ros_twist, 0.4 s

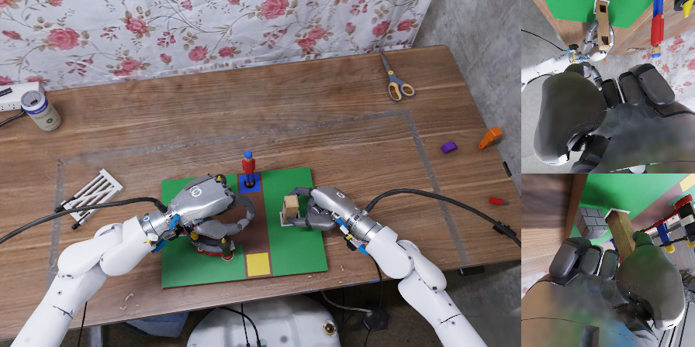R 476 -101 73, 11 71 -69, -99 10 -5, 28, tips -67 -146 225, -65 -185 228, -24 -140 128, -9 -151 127, 10 -155 115. L 421 5 208, -14 -64 -76, 77 -55 32, 0, tips -58 169 200, -59 174 202, -31 151 116, -11 156 108, 6 158 101. Camera 112 38 1037, 45 -8 -89, -17 -98 0

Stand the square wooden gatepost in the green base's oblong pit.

right_twist: {linear: {x: 0.000, y: -0.001, z: -0.001}, angular: {x: 0.00, y: 0.00, z: 0.01}}
right_gripper: {position: 0.045}
right_thumb: {thumb_x: -0.008, thumb_y: 0.015, thumb_z: 0.003}
right_index: {index_x: -0.006, index_y: -0.015, index_z: 0.003}
right_middle: {middle_x: 0.000, middle_y: 0.000, middle_z: 0.000}
right_ring: {ring_x: 0.000, ring_y: 0.000, ring_z: 0.000}
right_little: {little_x: 0.000, little_y: 0.000, little_z: 0.000}
left_twist: {linear: {x: 0.000, y: 0.000, z: 0.000}, angular: {x: 0.00, y: 0.00, z: 0.00}}
left_gripper: {position: 0.000}
left_thumb: {thumb_x: 0.000, thumb_y: 0.000, thumb_z: 0.000}
left_index: {index_x: 0.000, index_y: 0.000, index_z: 0.000}
left_middle: {middle_x: 0.000, middle_y: 0.000, middle_z: 0.000}
left_ring: {ring_x: 0.000, ring_y: 0.000, ring_z: 0.000}
left_little: {little_x: 0.000, little_y: 0.000, little_z: 0.000}
